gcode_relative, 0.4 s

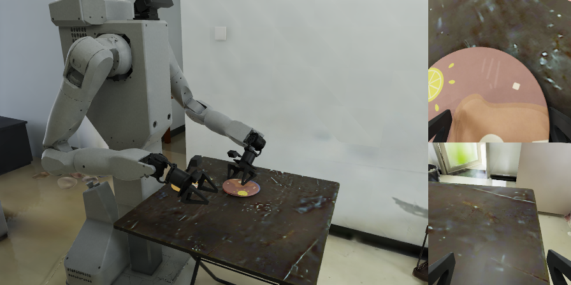R 442 -258 154, 93 -1 -36, 0 -100 3, 89. L 424 124 22, -26 -67 -69, -82 54 -21, 90. Camera 766 -1130 677, -32 89 -34, 94 34 0

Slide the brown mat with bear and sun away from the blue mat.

T2 G91 G1 X-15.0 Y5.7 Z11.6 A0.1 B0.3 C-1.3 S50.1
